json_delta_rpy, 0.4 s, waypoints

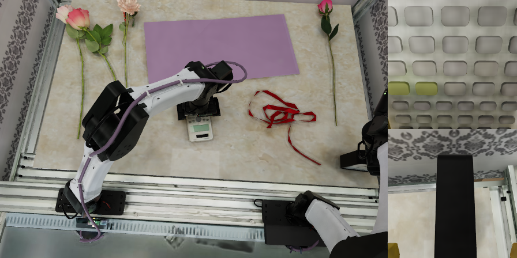R 163 -489 162, -5 -64 -77, -100 7 0, 74. L 297 1 13, -2 1 -100, 17 -98 -1, 79. Camera 10 5 796, 29 1 -96, 6 -100 1

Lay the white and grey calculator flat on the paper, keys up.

{"right": {"rotation": {"roll": 0.3, "pitch": 0.3, "yaw": 0.5}, "grip": 0.80}, "left": {"position": {"x": 5.2, "y": 0.7, "z": 0.5}, "rotation": {"roll": -0.4, "pitch": -1.0, "yaw": -0.2}, "grip": 0.41}}
